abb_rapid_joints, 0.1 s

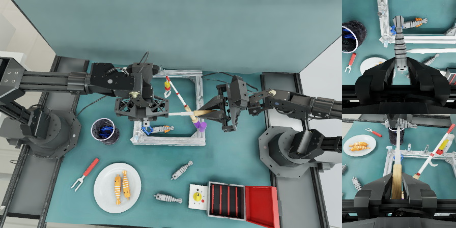R joints -29 -23 55 -83 -34 64, 67 -108 208, -11 90 -41, 99 13 1, 15. L joints 5 7 -3 1 86 -89, 32 74 221, 0 1 -100, 6 -100 -1, 20. Camera -175 -21 802, 36 2 -93, 7 -100 1
T_ROB_R: MoveAbsJ [-28.5,-23.0,55.1,-83.0,-33.6,64.4], vmax, fine, tool0;
T_ROB_R: g_MoveTo 15.0;
T_ROB_L: MoveAbsJ [5.3,6.8,-3.4,1.2,86.1,-88.8], vmax, fine, tool0;
T_ROB_L: g_MoveTo 19.8;

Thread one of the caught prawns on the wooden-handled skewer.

T_ROB_R: g_MoveTo 0.0;
T_ROB_L: MoveAbsJ [4.8,5.2,-2.4,1.1,84.2,-88.3], vmax, fine, tool0;
T_ROB_L: g_MoveTo 3.8;
